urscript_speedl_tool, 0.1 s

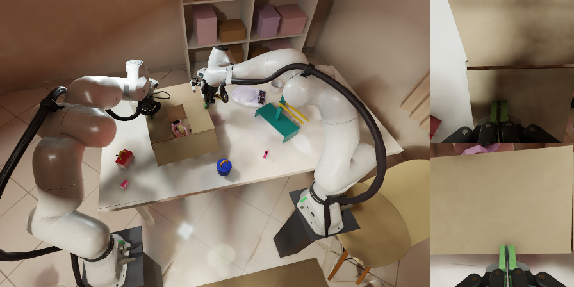R -49 932 932, -23 97 -12, -29 5 95, 0. L -347 943 863, -1 100 0, 95 1 31, 0. Camera 1084, 0 81 59, 100 0 0

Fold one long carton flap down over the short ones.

speedl(in_tool([-0.079, -0.092, -0.021, 0.10, 0.27, 0.00]), a=5) # right
rq_move(254) # right
speedl(in_tool([0.000, 0.000, 0.000, 0.00, 0.00, 0.00]), a=5) # left
rq_move(255) # left
